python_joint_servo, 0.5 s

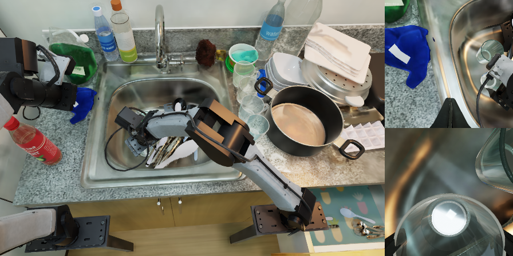R joints 57 148 104 -28 7 18, 314 132 -80, 28 20 -94, 60 -80 1, 74. L joints 0 73 62 -46 8 12, 327 286 198, 55 -15 -82, -25 -97 1, 0. Camera -87 5 733, 48 -7 -87, -7 -100 4
right.servo_j([0.991, 2.578, 1.824, -0.482, 0.122, 0.322])
right.gripper.move(0.074)
left.servo_j([-0.002, 1.275, 1.091, -0.805, 0.147, 0.208])
left.gripper.move(0.000)

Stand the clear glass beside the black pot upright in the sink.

right.servo_j([1.000, 2.592, 1.839, -0.483, 0.122, 0.321])
right.gripper.move(0.054)
